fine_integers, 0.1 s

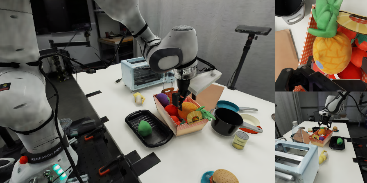R 562 -132 128, 25 0 -97, -97 2 -25, 88. Camera 97 -456 503, 45 74 -49, 84 -54 -4
56164,-13170,12772,-20718,21047,-2679,8773

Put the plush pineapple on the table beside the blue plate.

57323,-13065,10519,-20698,21014,-2729,8813
